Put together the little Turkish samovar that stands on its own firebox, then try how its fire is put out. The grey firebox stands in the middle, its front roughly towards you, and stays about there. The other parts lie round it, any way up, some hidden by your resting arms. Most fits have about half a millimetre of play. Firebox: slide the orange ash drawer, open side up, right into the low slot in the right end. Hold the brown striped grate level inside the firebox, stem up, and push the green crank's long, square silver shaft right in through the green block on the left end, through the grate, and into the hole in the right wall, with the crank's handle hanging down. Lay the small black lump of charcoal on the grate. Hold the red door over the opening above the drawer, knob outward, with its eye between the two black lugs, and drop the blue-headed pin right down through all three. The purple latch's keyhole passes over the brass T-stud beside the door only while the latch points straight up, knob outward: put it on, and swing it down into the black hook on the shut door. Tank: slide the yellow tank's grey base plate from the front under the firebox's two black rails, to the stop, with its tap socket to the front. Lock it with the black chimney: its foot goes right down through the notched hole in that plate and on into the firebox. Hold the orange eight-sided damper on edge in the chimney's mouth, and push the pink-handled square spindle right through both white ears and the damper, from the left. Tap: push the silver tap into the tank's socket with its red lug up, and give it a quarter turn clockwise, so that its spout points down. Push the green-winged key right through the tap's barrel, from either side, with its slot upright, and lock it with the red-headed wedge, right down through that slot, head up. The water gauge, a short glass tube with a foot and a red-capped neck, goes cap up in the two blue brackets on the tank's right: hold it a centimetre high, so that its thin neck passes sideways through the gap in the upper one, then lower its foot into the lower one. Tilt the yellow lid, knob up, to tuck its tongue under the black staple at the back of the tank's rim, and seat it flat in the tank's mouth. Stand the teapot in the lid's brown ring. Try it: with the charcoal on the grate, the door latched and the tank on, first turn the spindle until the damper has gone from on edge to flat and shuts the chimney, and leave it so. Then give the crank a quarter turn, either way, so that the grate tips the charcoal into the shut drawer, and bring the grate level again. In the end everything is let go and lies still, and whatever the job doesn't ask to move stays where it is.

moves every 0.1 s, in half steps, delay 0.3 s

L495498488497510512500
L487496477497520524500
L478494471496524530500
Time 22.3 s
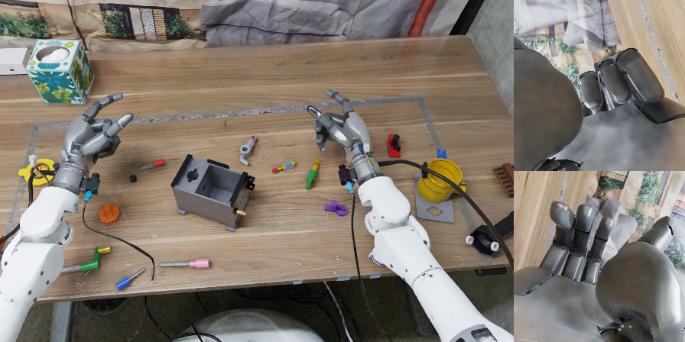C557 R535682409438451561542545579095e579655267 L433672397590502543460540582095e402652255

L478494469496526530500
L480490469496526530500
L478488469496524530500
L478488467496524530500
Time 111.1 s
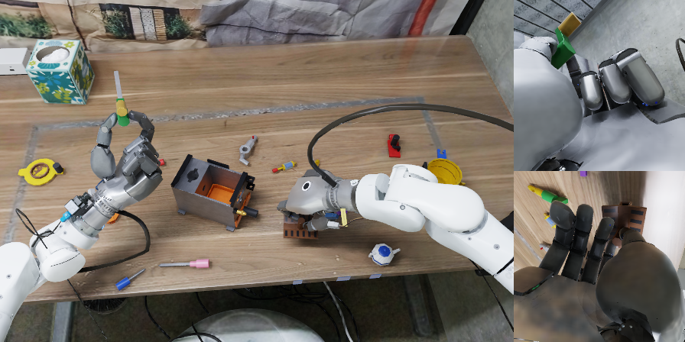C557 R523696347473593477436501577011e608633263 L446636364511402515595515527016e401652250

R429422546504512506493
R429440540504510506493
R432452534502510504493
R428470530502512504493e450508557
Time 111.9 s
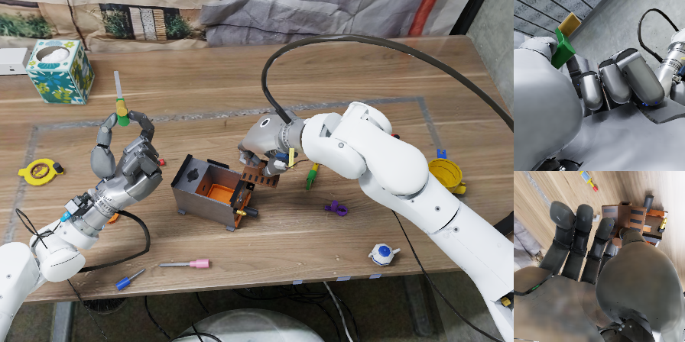C557 R501673364466593487453496588011e591641282 L446636364511402515595515527016e401652250

R438514492498506498493e460500532
R450512495e472492528
R462508498500502498493
R476512498
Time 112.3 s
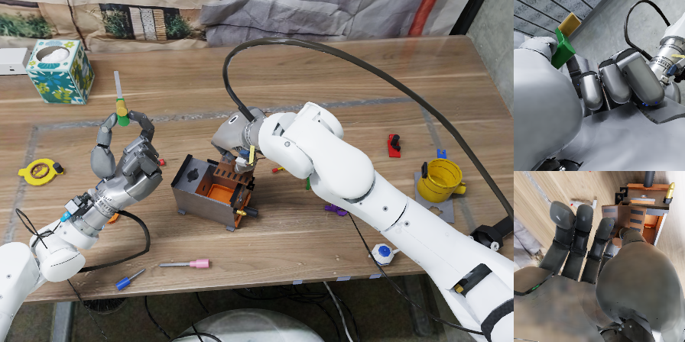C557 R489675365466593488458497591011e582643288 L446636364511402515595515527016e401652250

R486514497
R494516500e505490508
R494516498e507488510
R498514500500502498493
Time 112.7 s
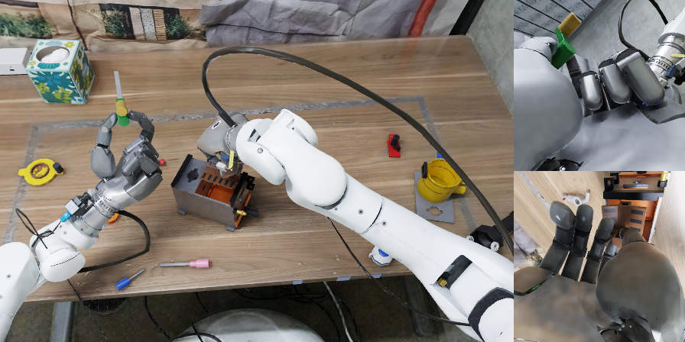C557 R483677365467594488460497591011e578643291 L446636364511402515595515527016e401652250

R498512500
R496512500
R494506500e503492508
R496502498e503492508
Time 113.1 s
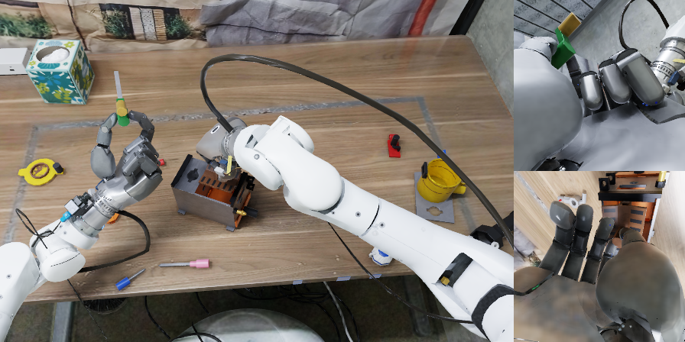C557 R483681365467594488460498592011e579642292 L446636364511402515595515527016e401652250

hold
hold
hold
hold
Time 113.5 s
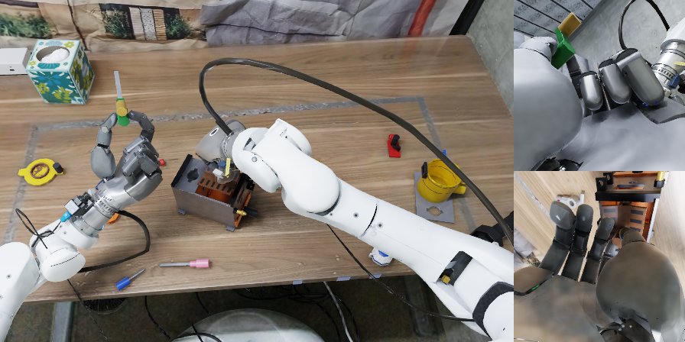C557 R482682364467593488461498592011e579641292 L446636364511402515595515527016e401652250

R500500502
R500502504
R500508504
R500512504
R500522500
R500530498e510496499
R500538496e510496499
R504536500
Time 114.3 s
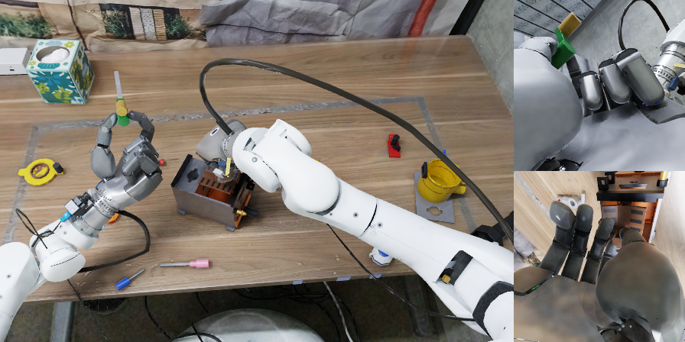C557 R482683366466593489461497592011e579641292 L446636364511402515595515527016e401652250

R502532502
R502528500
R500526496
R500516496
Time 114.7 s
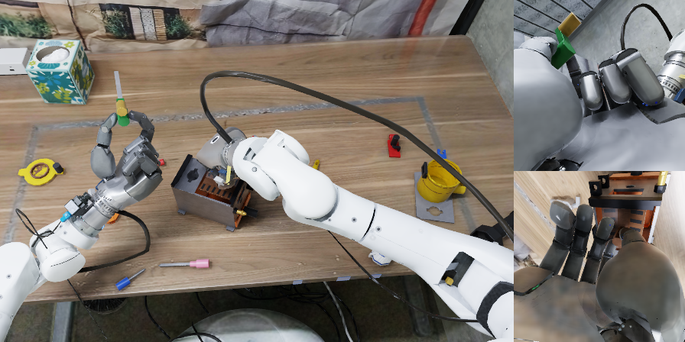C557 R482689365466594489461497592011e580641292 L446636364511402515595515527016e401652250

R500516498
R498516500
R500520498
R498520498
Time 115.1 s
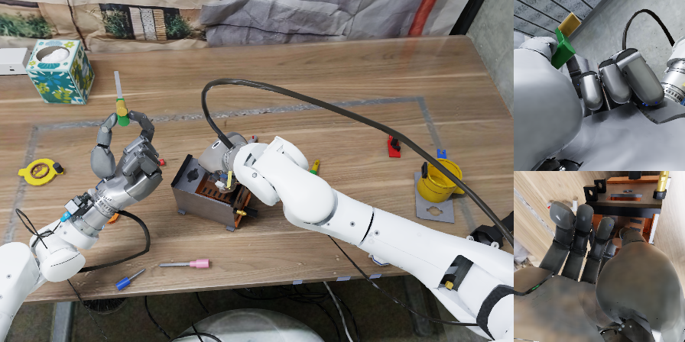C557 R482692365466594489461497592011e580642291 L446636364511402515595515527016e401652250

R498514498
R498508496
R496502496
R496502498
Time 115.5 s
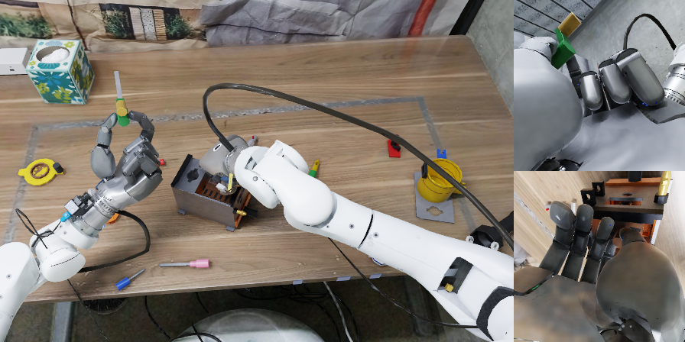C557 R483695365467594489461497592011e580642290 L446636364511402515595515527016e401652250

R496502498
R496502498
R496502498
hold
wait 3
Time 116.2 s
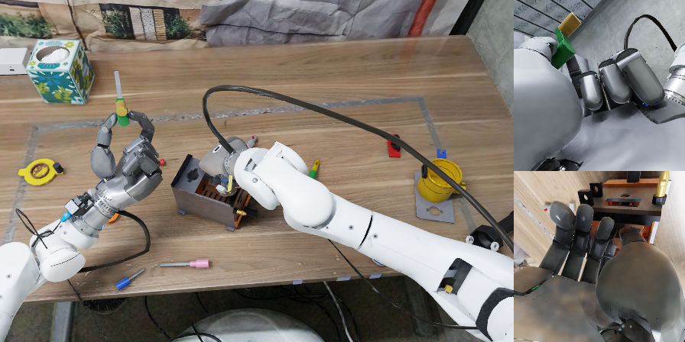C557 R482695365467594488461497592011e580642290 L446636364511402515595515527016e400651250

L496506504501496516490
L490512507502494532490
L481514511503492540490
L481514511503492540490
L481516509506494538490
L481516509508494539490
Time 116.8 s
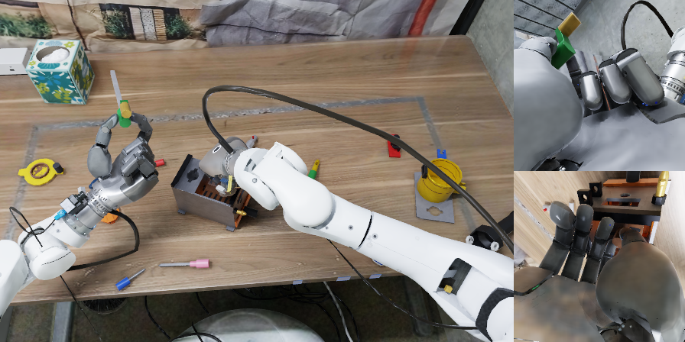C557 R482695365467594488461497592011e580643290 L445638366528405515590531530016e397649249

L479516513508492539490
L479512515510492539490
L479514513510494539490
L477516515510494537490
